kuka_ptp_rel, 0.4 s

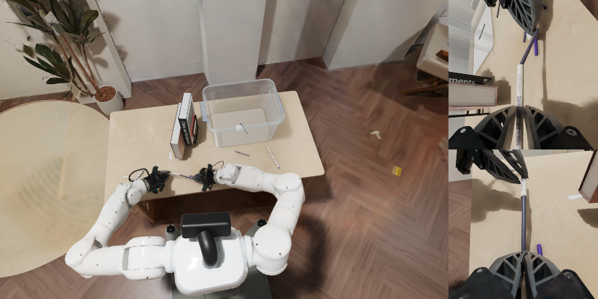R joints -24 -61 -18 -79 62 0 14, 433 91 31, 20 80 -57, 97 -25 -1, 4. L joints 84 -27 -59 -95 19 -19 -21, 455 224 65, 58 -57 -58, -63 15 -77, 8. Camera -114 -45 1360, 47 -2 -88, -6 -100 0

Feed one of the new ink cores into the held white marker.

R: PTP_REL {A1 7.60, A2 -2.08, A3 -0.08, A4 -5.01, A5 3.95, A6 17.88, A7 -2.09}
R: GRIP(0.0)
L: GRIP(0.0)
